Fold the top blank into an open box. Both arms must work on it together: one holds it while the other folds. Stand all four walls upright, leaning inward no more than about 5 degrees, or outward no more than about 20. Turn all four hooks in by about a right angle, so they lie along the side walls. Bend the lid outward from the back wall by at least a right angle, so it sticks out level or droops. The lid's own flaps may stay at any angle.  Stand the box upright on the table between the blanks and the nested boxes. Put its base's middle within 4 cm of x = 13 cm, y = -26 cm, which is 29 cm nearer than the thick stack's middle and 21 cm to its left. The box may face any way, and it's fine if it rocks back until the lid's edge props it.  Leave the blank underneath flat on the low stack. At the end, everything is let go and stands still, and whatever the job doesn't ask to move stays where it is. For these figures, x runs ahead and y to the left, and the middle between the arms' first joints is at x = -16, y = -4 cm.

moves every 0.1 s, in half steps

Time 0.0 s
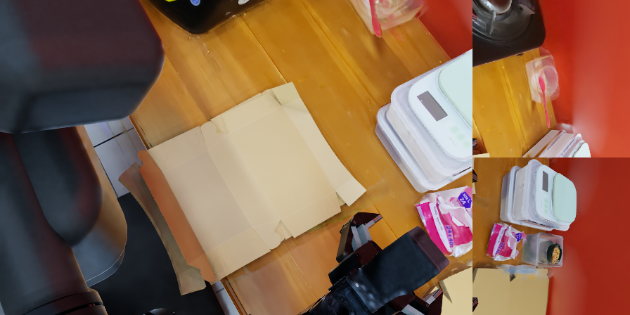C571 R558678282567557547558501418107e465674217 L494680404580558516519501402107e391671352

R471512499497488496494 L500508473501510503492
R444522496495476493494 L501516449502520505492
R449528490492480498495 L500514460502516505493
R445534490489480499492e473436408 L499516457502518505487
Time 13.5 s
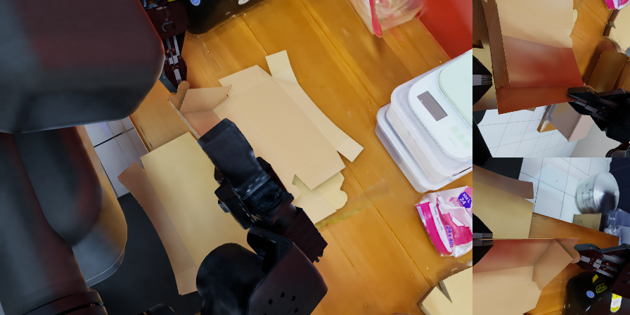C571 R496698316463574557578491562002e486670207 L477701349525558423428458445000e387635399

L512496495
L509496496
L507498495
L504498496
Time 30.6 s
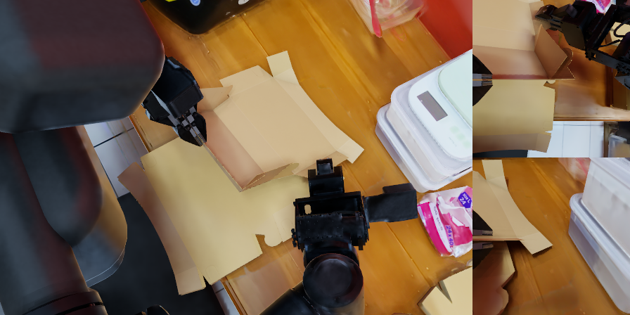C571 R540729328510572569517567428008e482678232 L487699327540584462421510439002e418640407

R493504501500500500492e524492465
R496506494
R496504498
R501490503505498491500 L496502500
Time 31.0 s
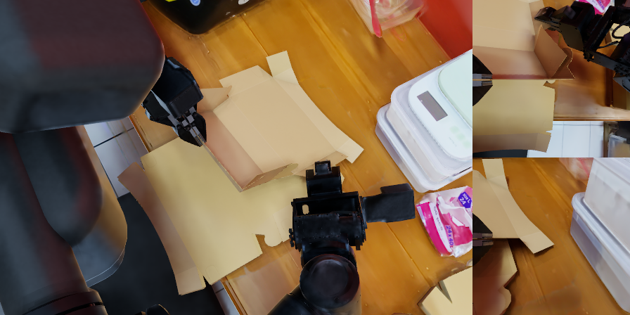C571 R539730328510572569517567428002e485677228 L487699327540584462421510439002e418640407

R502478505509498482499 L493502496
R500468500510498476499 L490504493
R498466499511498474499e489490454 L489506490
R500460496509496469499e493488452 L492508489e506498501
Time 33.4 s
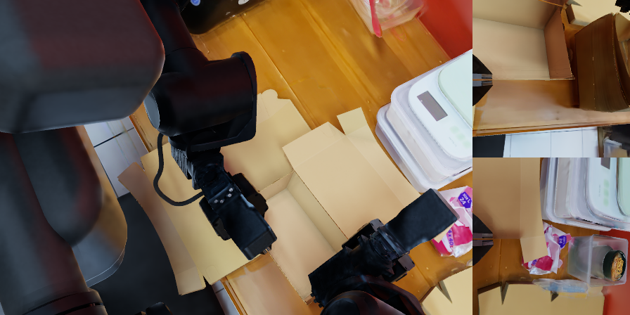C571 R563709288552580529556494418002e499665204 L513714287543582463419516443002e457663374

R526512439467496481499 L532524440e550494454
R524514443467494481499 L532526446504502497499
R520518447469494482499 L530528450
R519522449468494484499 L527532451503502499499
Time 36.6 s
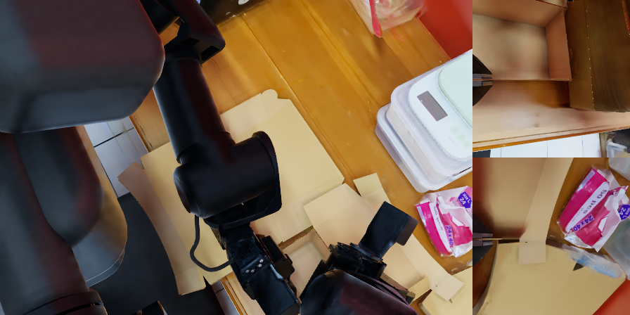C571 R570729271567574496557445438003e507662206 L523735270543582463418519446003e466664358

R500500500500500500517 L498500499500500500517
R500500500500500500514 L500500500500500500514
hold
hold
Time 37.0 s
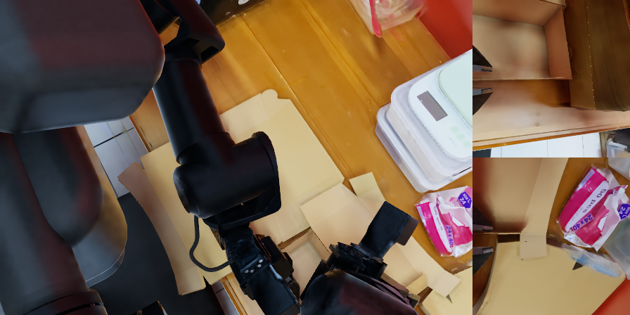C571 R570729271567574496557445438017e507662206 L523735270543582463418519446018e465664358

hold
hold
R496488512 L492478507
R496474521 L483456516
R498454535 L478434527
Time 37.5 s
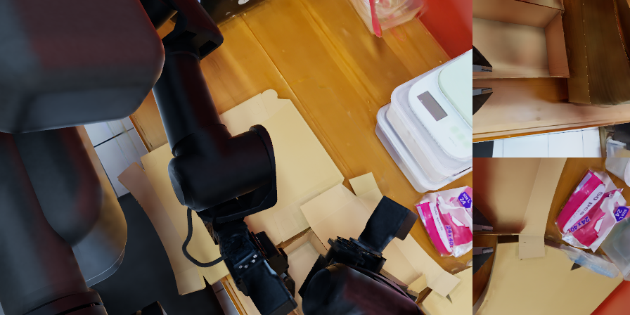C571 R569727272567574495557445439017e507663207 L520731271543583463418519446018e465664360

R501442538 L474424534
R502434532 L473426545
R503432521e517498515 L472432555
R504438511e521492506 L477446555
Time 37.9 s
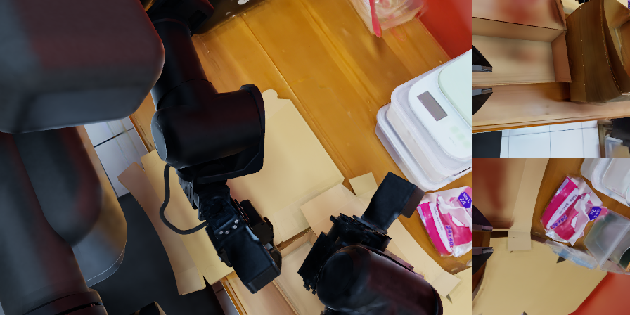C571 R568714277566575496557446439017e508665212 L513716281543583463418519446018e461663369

R509444505 L480454548
R507466504 L490474529
R504486506e507496499 L498492513e501492512
R499498502e507494495
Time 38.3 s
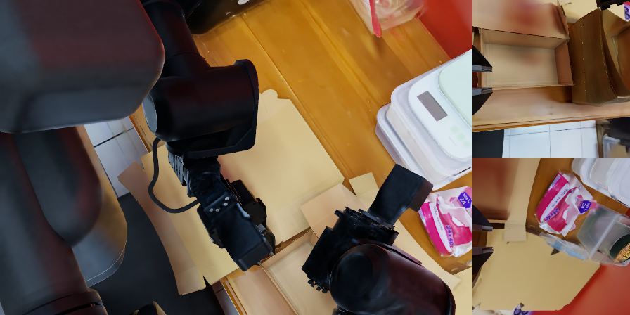C571 R569709278567574496557446438017e510664213 L511711285543582463418519446018e459663373

L502502505
L502502505
L503502504
hold
hold
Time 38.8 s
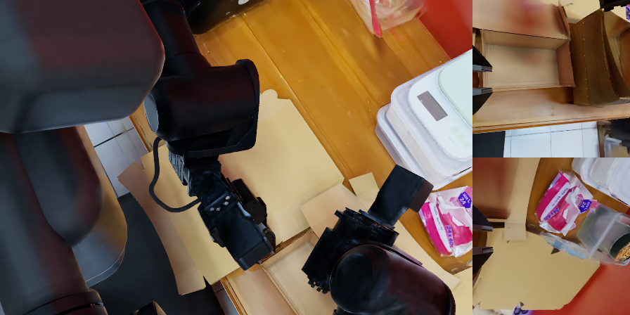C571 R569709278567574496557445439017e510664212 L512711286543582463418519446018e459662374

hold
hold
hold
hold
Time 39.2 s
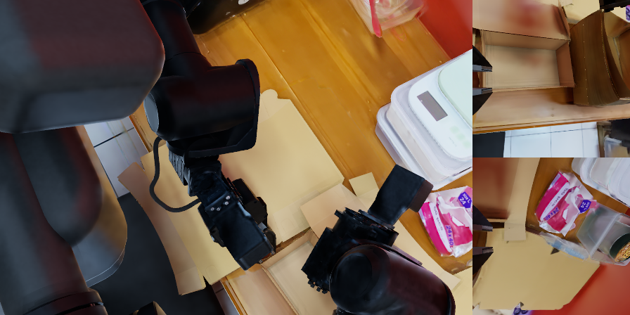C571 R569709278567574496557445438017e510664212 L512711286543582463418519446018e459662374

hold
hold
hold
hold
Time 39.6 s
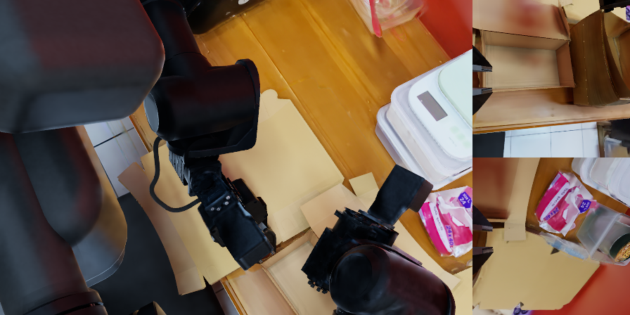C571 R569709278567574496557445438017e510664212 L512711286543582463418519446018e459662374

hold
hold
hold
hold
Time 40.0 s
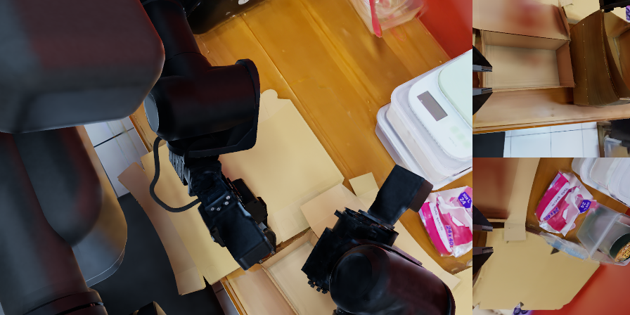C571 R569709278567574496557445438017e510664212 L512711286543582463418519446018e459662374

done
